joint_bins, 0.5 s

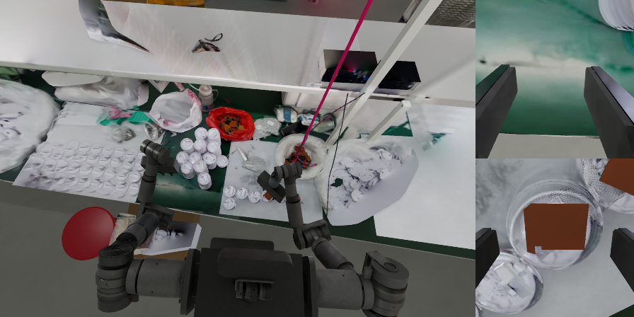R joints 130 -108 -102 -82 -6 124 59, 395 -110 51, -1 0 -100, -67 -74 0, 60. L joints -117 -87 106 -112 -17 137 -25, 449 407 117, -1 -2 -100, -1 -100 2, 35. Camera 38 39 1289, 40 2 -92, 6 -100 1

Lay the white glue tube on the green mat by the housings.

141 134 118 126 147 142 142 193 118 133 132 124 112 137 114 109
